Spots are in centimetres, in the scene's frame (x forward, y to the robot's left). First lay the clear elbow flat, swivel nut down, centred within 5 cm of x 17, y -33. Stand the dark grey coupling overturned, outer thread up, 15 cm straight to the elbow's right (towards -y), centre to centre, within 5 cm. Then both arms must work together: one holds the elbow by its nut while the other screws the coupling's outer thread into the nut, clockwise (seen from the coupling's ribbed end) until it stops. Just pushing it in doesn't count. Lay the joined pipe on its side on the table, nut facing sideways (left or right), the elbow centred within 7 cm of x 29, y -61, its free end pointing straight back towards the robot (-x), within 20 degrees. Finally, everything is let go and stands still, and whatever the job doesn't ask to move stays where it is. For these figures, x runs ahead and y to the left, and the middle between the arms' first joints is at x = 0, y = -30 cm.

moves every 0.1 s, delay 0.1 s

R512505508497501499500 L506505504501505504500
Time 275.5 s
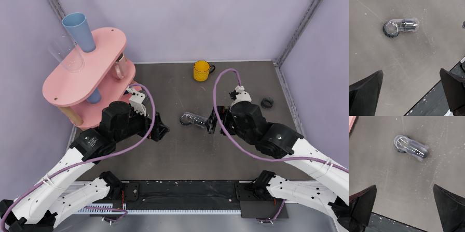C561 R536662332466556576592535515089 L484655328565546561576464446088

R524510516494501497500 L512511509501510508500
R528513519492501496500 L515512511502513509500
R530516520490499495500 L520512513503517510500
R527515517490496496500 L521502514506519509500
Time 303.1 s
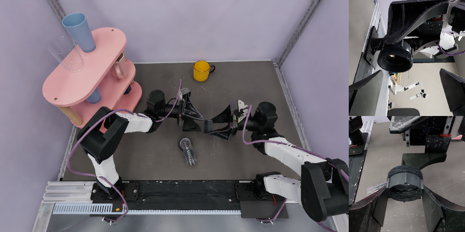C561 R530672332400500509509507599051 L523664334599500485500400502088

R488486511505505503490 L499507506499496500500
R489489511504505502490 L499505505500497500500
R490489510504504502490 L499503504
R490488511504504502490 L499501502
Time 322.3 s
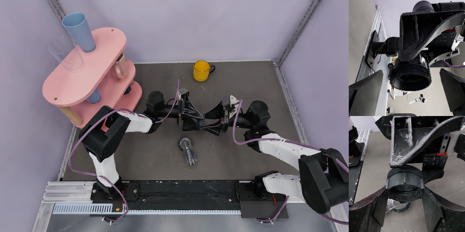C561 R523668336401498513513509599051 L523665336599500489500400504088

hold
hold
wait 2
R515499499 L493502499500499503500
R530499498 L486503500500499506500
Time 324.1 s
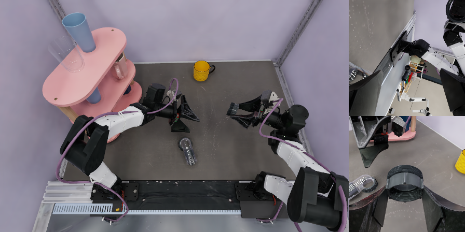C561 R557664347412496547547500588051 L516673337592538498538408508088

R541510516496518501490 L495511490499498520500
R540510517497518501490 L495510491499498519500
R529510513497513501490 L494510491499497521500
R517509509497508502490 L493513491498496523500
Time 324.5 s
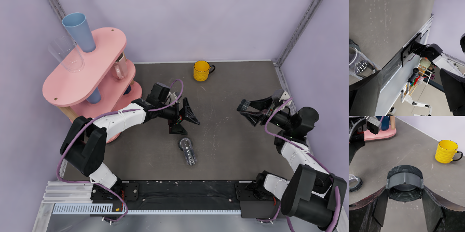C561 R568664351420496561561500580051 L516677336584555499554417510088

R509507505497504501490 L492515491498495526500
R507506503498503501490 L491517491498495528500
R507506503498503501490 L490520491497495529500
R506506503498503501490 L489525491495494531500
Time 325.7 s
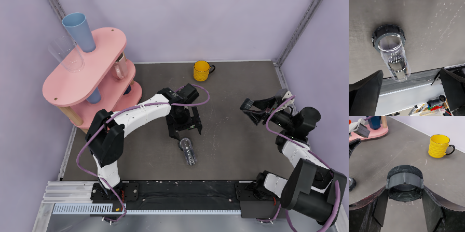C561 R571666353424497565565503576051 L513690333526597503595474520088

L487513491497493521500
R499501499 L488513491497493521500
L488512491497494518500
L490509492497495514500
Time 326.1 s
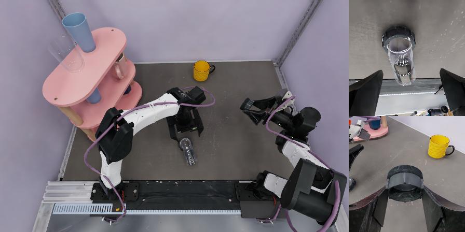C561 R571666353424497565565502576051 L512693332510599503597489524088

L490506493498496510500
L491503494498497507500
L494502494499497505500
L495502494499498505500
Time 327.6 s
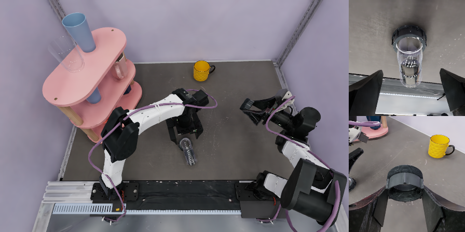C561 R571666353424497565565502576051 L510696330499600502596500527088

L499529500
L502525502
L503521504
L502521503
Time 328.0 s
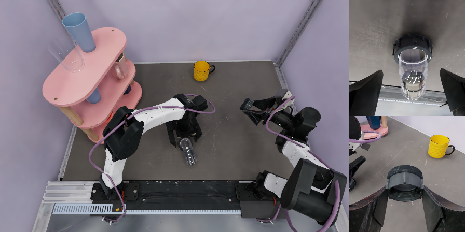C561 R571666353424497565565502576051 L509703330498600501596502528088

L501521502
L501519502
L500517502
L500516501
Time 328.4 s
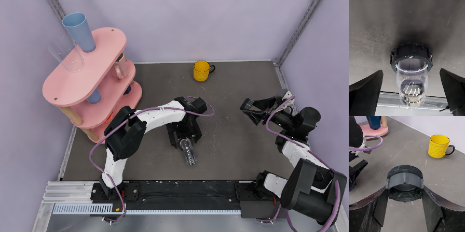C561 R571666353424497565565502576051 L509707330499600501596501528088

L499516501
L499515501
L499512500
L499509501
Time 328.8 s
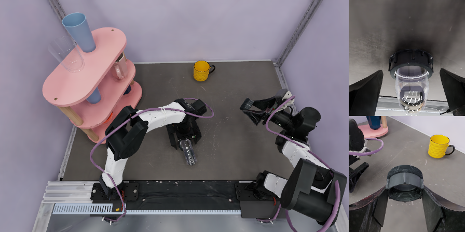C561 R571666353424497565565502576051 L509710330499600502596501528088

L498507500
L498507500
L498507500
L498506500
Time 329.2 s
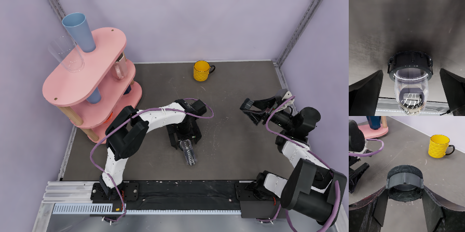C561 R571666353424497565565502576051 L510711330499600502596500528088

L498505500
L498503500
L499502501
hold
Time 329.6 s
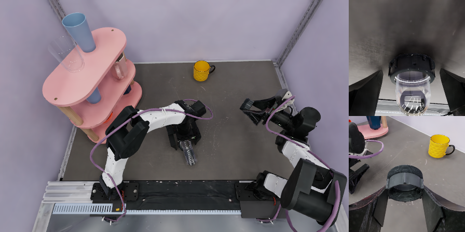C561 R571666353424497565565502576051 L509712330499600502596500528088

hold
hold
hold
L499500500499500500460
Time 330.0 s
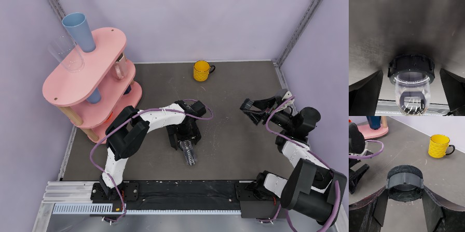C561 R571666353424497565565502576051 L509712330499600502596500528088

L500500500499500500460
L500500499499500500460
L500499499500500500460
L500499499500500500460
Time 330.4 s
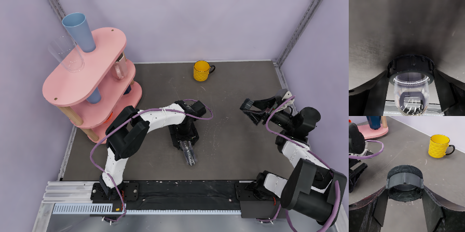C561 R571666353424497565565502576051 L509712330499600502596500528067

L500499499500500500460
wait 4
R494500496506498497490 L500484500501501498490
R488500493512496494490 L500469499503503497490
R487499493514496493490 L500466499503504496490
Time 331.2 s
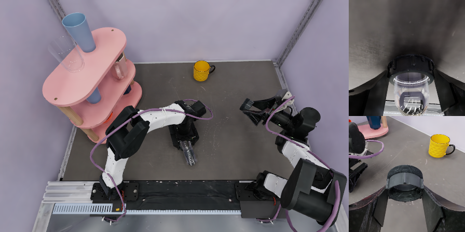C561 R571667352424497565565502576051 L509712330499600502596500528068

R484494493520494490490 L501461500508508491490
R482490493525493488490 L503461503513512486490
R479491490528492486490 L504464503517516482490
R478492489529492485490 L506467504519518481490
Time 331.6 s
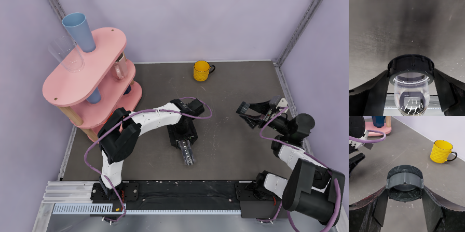C561 R567668350420494560560489579051 L507705328504600506597495523068

R478491489531492485490 L510470507521520479490
R479490489531492485490 L514470509522521478490
R479490489532492486490 L515470508523521478490
R479491489532492487490 L517467508523521477490
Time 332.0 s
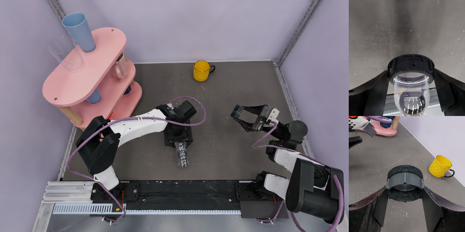C561 R560668347414491551551464578051 L504700327519596518598479506068

R478492489532492488490 L519466509523521476490
R478492488532492488490 L520465509523522476490
R478490488533492488490 L520464508522522475490
R479491488533493488490 L520463507522522475490
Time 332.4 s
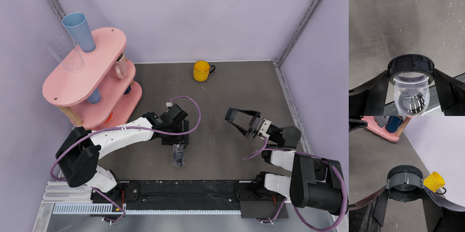C561 R554668344409489540539440570051 L504696326537588528593466485068

R479493488532493489490 L520461508523522474490
R480494488532493490490 L519460509523522474490
R480494488532493491490 L519458509524522473490
R480494489532493492490 L519457508524522473490
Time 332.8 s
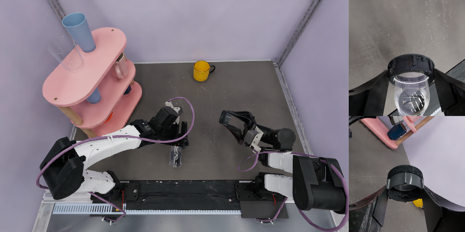C561 R547667341405489529526420555051 L504692325556577532582455465068

R480494489532493492490 L519455506525523473490
R480495489532493492490 L519453505525523473490
R480496490531493493490 L519452504526523473490
R480497489531493493490 L518452504526523473490
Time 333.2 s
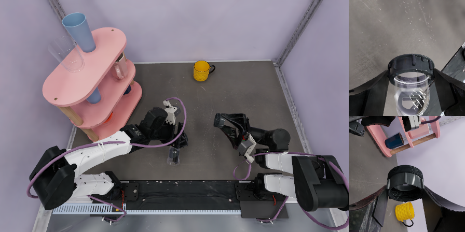C561 R541666338402491518515407532051 L504687325573561532567449446068

R479499489529493493490 L517451502527524472490
R479500489529494494490 L515450501527524472490
R479500490528494494490 L514448500528524472490
R480499492529494495490 L513446498529525472490
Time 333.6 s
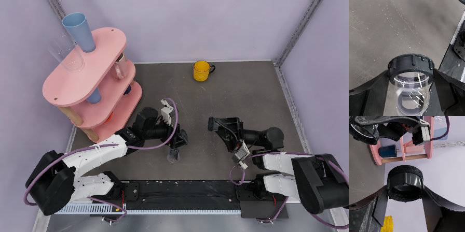C561 R534665333400493506507400507051 L505683326586543526548447430068

R480499494529495495490 L512446497530525472490
R479497496530495495490 L511447496530525473490
R477494500523497496490 L509454495527522477490
R478493503517500498490 L508461494523518481490
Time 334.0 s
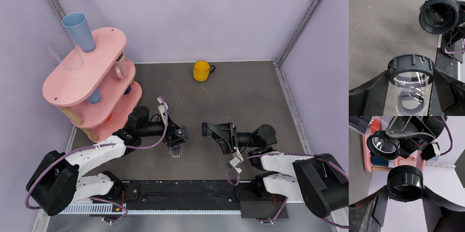C561 R528666329400498497503402483051 L506675327596521517525453416068

R480495506510502499490 L506466493520515484490
R483497507506503499490 L504470494517512486490
R486495509505503500490 L502474496515510489490
R487494509504503500490 L501477497514508490490
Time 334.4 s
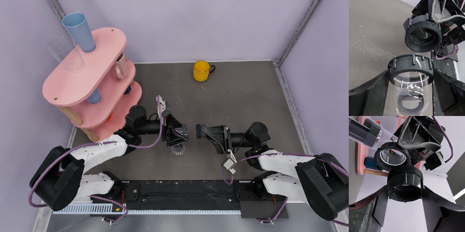C561 R522666328400500494501404474051 L508671326599510508511460409068

R488493508504502500490 L501479497512507491490
R488492508504502501490 L501481497512507491490
R488492507504502501490 L501482497511507492490
R490492507503502501490 L501483497510506493490
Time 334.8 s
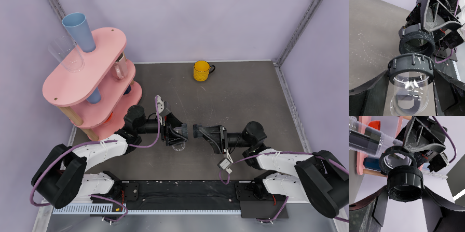C561 R519666328400501495500404473051 L508669326600505504506464407068

R493489506504502501490 L500483497509505494490
R495488507504501502490 L500484498508504494490
R496489506504501502490 L500485498507503495490
R496488505504501502490 L500485499507503495490
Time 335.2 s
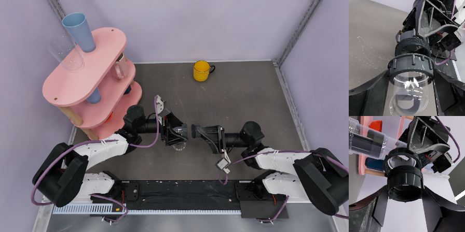C561 R518667329400502496499404473051 L508668325600503502503466406068

R496488505504501502490 L500488499506503496490
R497489504504500502490 L500489499505502496490
R498492502503500501490 L500492500504501498490
R500496501 L501495500
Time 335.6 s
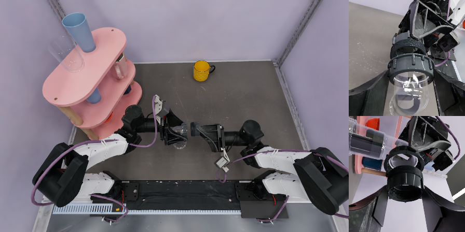C561 R517665330400501496500404471051 L508666325600500500500470405068

hold
hold
hold
hold
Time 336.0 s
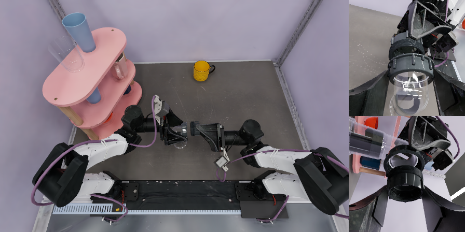C561 R517664330400501496500405470051 L508665325600499499499471404068

hold
hold
hold
L501500502
L501499502
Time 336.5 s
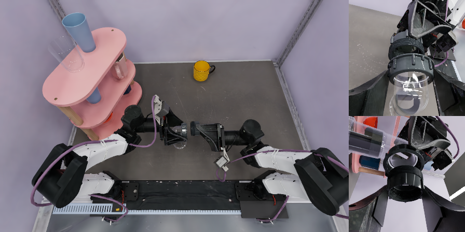C561 R517664330400501496500405469051 L508665325600499499499471404068

L501499502
L500499502
L500499502
hold
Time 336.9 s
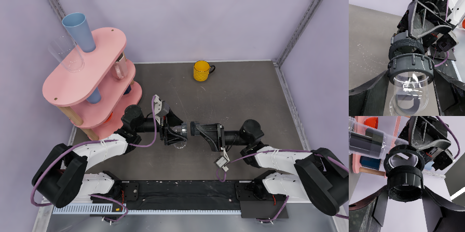C561 R517664330400501496500405470051 L508665325600499499499471404068

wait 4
R497501498
R494501497
R492501497
R491502496
R491502498
R493502499
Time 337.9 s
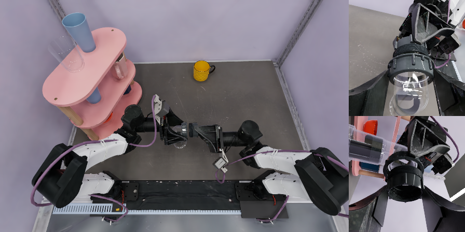C561 R515664328400501495501405470051 L508665325600499499499471404068

R495502501
R497502502
R498502503
R498502502
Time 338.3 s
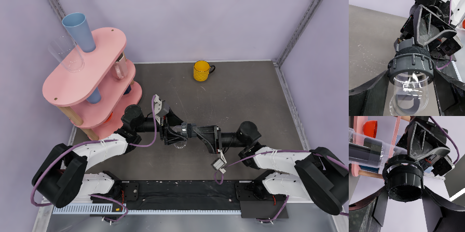C561 R514664328400501496500405470051 L508665325600499499499471404068

R498502502
R499502501
hold
hold
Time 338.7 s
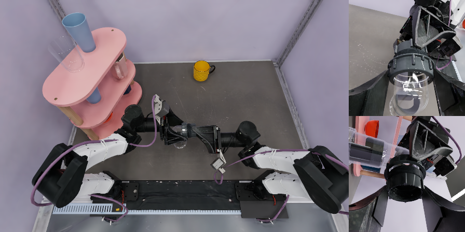C561 R514665328400502496500404471050 L508665325600499499499471404068

hold
R497498500
R495499500
R492499500
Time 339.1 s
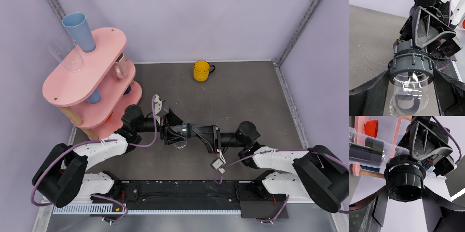C561 R513665328400501496500405470050 L508665325600499499499471404068

R492499500
R495499500
R498499500
hold
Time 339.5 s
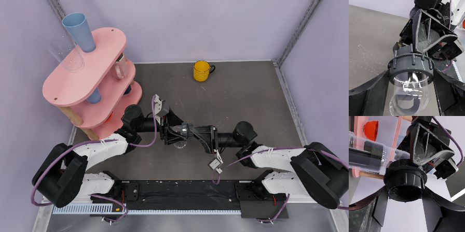C561 R511665328400501496500405470050 L508665325600499499499471404068

hold
R500499500487500501490
R499498500474500500490
R499498500462500500490
R500498500454500500490
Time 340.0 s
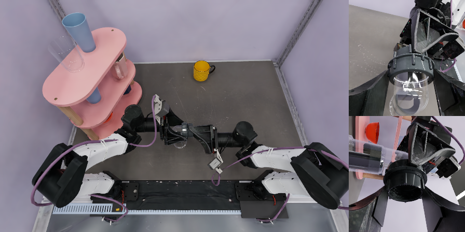C561 R511665328400501496500402480050 L508665325600499499499472404068

R500499500450500500490
R500500500449500500490
R499500500448500499490 L500502499
R500500499447500499490 L500502499
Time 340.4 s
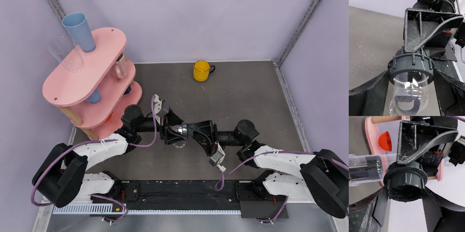C561 R511665328400499496501402521050 L508665325600499500499472404068

R500500499447500499490
R501500499446500500490
R503500499446500500490
R504500498446499500490
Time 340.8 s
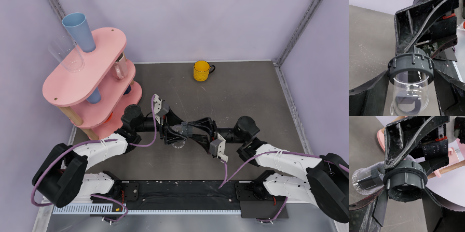C561 R510666328400497499501421562051 L508665326600499500500471404068

R505500498447499500490
R505500498447499500490
R504500498446499500490
R502501499446499499490
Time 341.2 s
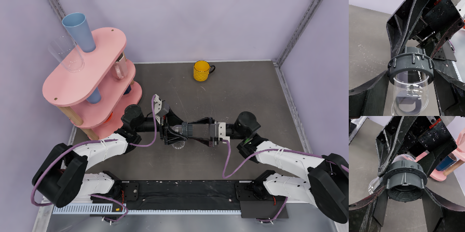C561 R510666327400496500502457590051 L508665325600499500499471404068

R500501499446499499490
R501501499446499499490
R503501499445499499490
R500500500500500500490
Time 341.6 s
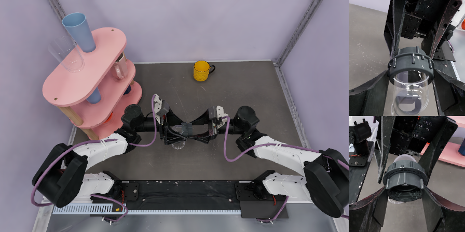C561 R510666326400497501501497600051 L508665325600500500500467405068

R500500500500500500490 L500498502507500499490
R500500500504501500490 L500497502509500498490
L500498500504500499490
L500498500503500499490
